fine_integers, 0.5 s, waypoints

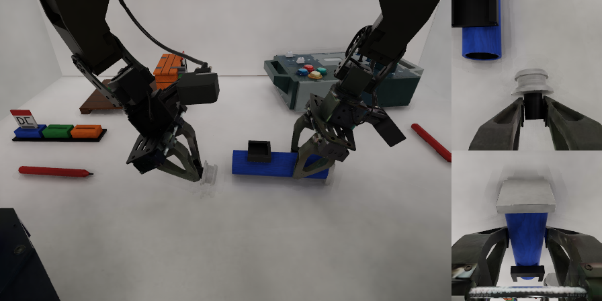R 250 -94 25, 3 34 -94, -99 11 1, 44. L 210 83 47, -4 -50 -87, -100 9 -1, 17. Camera -111 29 324, 80 1 -60, 0 -100 -1
25030,-9397,2486,-19123,21361,3525,4350,20993,8254,4724,18298,-20126,4998,1680

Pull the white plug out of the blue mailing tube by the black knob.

25025,-9389,2487,-19111,21371,3536,3242,20553,8092,3292,18295,-20293,4846,232
